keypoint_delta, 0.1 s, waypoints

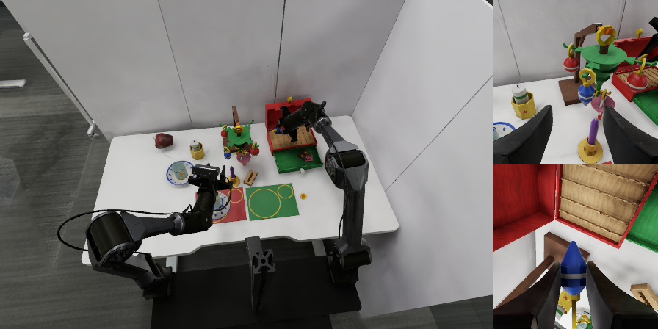R 124 831 716, -41 84 35, 30 49 -81, 25. L -117 766 488, 16 26 95, 99 0 -17, 48. Camera 975, -1 84 55, 100 1 0

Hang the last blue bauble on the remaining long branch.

R485502499494500487469474524 L504500500504500500495499501
